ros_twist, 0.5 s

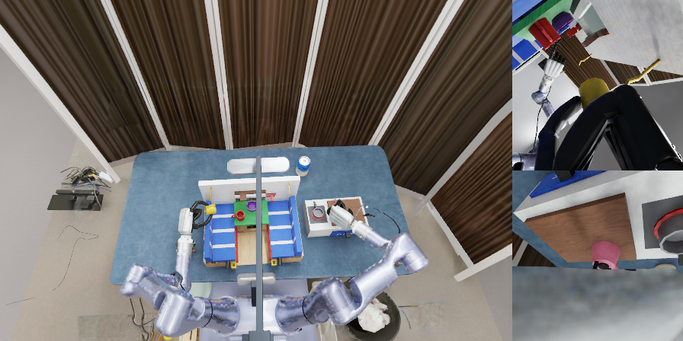R 417 -386 172, 57 -33 -75, 31 93 -18, 58, tips -21 85 132, -33 132 147, -31 77 88, -46 80 76, -61 81 63. L 394 188 251, 34 -93 9, 75 33 57, 36, tips 20 90 119, 42 122 140, 32 81 73, 48 82 65, 64 82 55. Camera -92 9 1389, 51 -2 -86, -3 -100 0

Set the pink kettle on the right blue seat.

right_twist: {linear: {x: 0.000, y: 0.000, z: 0.000}, angular: {x: 0.00, y: 0.00, z: 0.00}}
right_gripper: {position: 0.065}
right_thumb: {thumb_x: 0.000, thumb_y: 0.000, thumb_z: 0.000}
right_index: {index_x: 0.000, index_y: 0.000, index_z: 0.000}
right_middle: {middle_x: 0.000, middle_y: 0.000, middle_z: 0.000}
right_ring: {ring_x: 0.000, ring_y: 0.000, ring_z: 0.000}
right_little: {little_x: 0.000, little_y: 0.000, little_z: 0.000}
left_twist: {linear: {x: 0.007, y: 0.002, z: -0.003}, angular: {x: -0.02, y: 0.00, z: 0.01}}
left_gripper: {position: 0.000}
left_thumb: {thumb_x: 0.000, thumb_y: 0.000, thumb_z: 0.000}
left_index: {index_x: 0.000, index_y: 0.000, index_z: 0.000}
left_middle: {middle_x: 0.000, middle_y: 0.000, middle_z: 0.000}
left_ring: {ring_x: 0.000, ring_y: 0.000, ring_z: 0.000}
left_little: {little_x: 0.000, little_y: 0.000, little_z: 0.000}
